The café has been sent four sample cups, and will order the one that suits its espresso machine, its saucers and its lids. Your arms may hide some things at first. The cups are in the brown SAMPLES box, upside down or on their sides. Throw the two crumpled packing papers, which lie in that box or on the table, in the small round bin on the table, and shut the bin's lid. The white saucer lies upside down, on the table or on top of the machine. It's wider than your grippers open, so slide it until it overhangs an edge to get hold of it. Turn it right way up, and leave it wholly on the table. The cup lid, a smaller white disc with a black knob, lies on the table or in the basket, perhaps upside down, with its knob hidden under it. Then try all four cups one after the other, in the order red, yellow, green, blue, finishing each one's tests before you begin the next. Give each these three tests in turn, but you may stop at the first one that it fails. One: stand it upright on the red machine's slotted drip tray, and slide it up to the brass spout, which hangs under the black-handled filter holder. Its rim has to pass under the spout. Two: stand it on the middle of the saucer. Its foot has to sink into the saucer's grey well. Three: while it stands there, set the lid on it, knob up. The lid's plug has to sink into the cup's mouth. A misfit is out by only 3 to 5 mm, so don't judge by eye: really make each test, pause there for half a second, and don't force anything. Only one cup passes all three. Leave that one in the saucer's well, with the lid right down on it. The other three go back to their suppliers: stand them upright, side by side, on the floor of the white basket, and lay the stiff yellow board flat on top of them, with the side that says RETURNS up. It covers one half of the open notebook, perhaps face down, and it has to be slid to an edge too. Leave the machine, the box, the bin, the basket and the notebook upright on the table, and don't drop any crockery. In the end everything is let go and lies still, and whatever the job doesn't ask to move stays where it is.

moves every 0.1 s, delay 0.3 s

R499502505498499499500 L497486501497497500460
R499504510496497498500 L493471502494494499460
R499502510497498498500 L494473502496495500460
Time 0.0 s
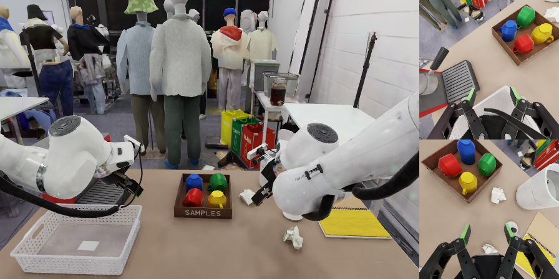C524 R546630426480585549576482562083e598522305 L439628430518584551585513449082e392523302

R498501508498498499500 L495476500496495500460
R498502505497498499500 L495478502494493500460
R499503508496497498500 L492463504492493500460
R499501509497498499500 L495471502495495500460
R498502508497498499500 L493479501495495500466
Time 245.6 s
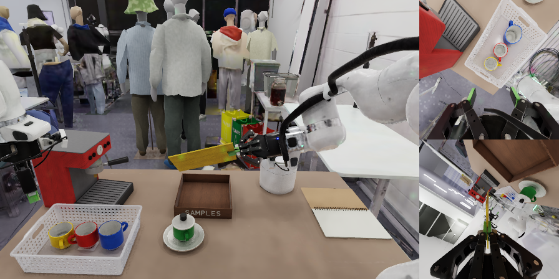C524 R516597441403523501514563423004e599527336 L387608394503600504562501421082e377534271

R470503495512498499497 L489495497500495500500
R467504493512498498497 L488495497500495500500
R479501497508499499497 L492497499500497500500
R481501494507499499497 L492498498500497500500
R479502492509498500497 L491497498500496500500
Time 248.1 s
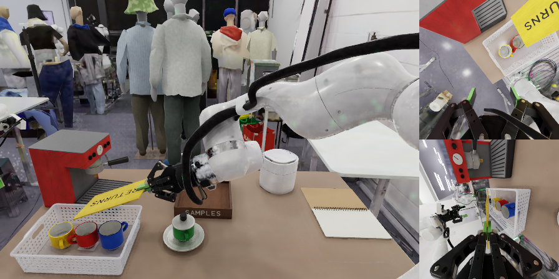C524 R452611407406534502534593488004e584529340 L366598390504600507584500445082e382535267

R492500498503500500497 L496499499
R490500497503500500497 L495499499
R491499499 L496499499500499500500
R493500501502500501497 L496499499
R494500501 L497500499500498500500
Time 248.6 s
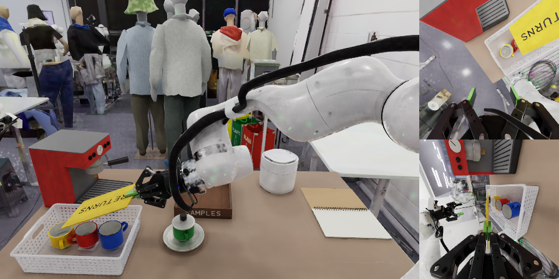C524 R445613402407536502536593495004e582531343 L364598390504600507585500448082e382535267

R494499500502501500497 L497499499
R494499500 L497500499
R495499501502501500497 L497500500
R498499503 L498500500
R500498506
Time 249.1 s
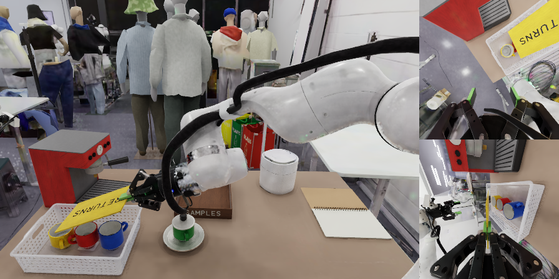C524 R442614400407536502536593498004e581532345 L363597390505600507586500449082e382535267

R500497505
R500497504
R500498503
R500498503
hold
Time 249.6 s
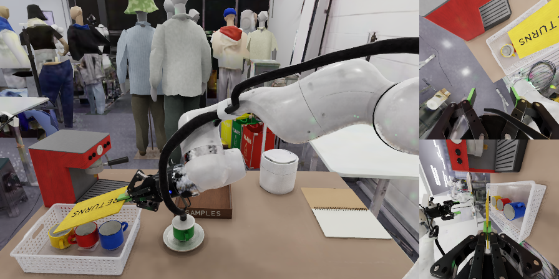C524 R441614400407536503536593499004e580533345 L362597390505600507586500449082e382535267

hold
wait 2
R490505499500499499496
R481510498500499497496
R476513499500499496496
R480510500500499497496
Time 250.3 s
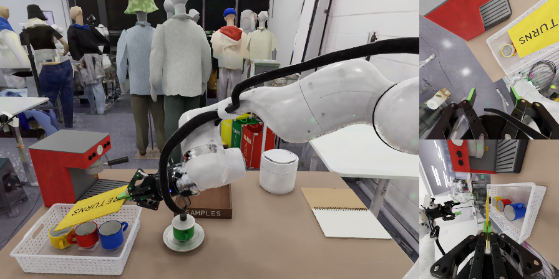C524 R440614400407536503536593499004e579533346 L362597390504600507586500449082e382535267

R486505501500500498496
R489506500
R491506500500500498496
R493506500
R495506501
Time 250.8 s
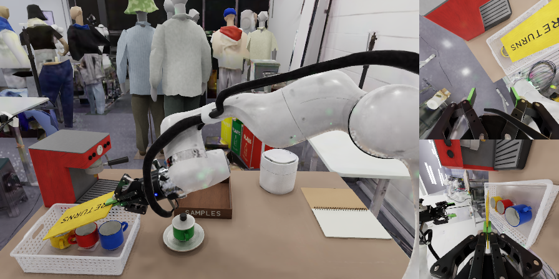C524 R431619400408540501540592499004e574539353 L362597390504600507586500449082e382535267

R496504500
R498504500
R500505501
R500506501
R499504500
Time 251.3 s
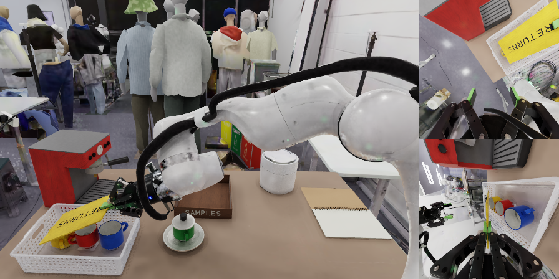C524 R428621399409541501541591499004e572542355 L362597390504600507586500449082e382535267

R500502500
hold
hold
hold
hold
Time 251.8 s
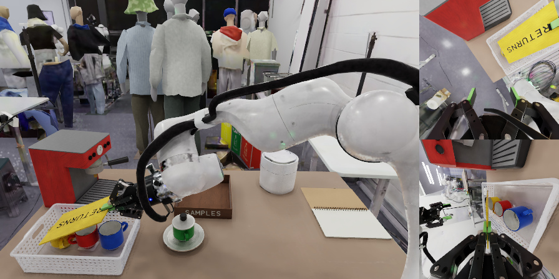C524 R428623400409541501541591499004e571542356 L362597390504600507586500449082e382535267

hold
R499500499500501494519
R498499499500501489518
R497499498500501486522
R499501497499501486513
R506512500499500486505
R507515500499499485500
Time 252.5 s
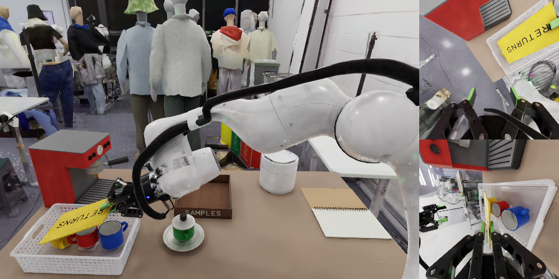C524 R428623400412547502547588499015e570542354 L362597390504600507586500449082e382535267

R508514500499500487500
R508512500499500488500
R508513499500500489500
R509514501500500489500
R506511500500500491500
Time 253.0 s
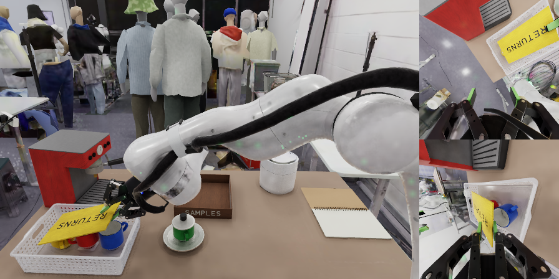C524 R430628399427568502568573498028e564538344 L362597390504600507586500449082e382535267

R505508499499500492500
R504507500499500493500
R504508500500500494500
R505506500500500494500
R506505500500500494500
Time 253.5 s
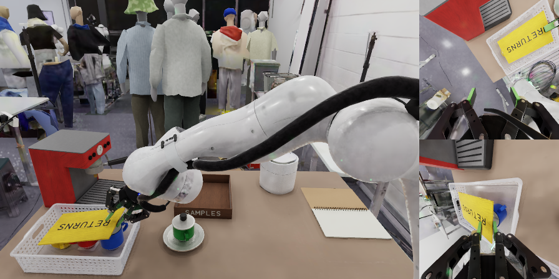C524 R434633399438579502579562498028e562538341 L362597390504600507586500449082e382535267

R507496500499500494500
R507490499499500496500
R509472499500500497540
R510459499500500499540
R514448499500500499540
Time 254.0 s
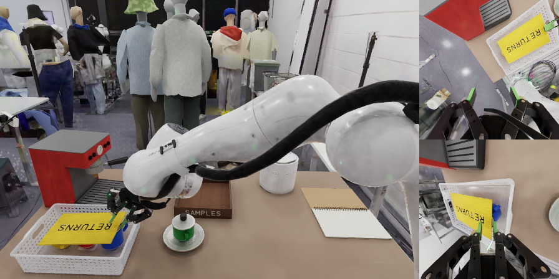C524 R436634399446584501584554497028e562537339 L362597390504600507586500449082e382535267

R517447499499500499540
R516457500499500499534
R512465499500500499525
R506484499500500499517
R502497499500500499508
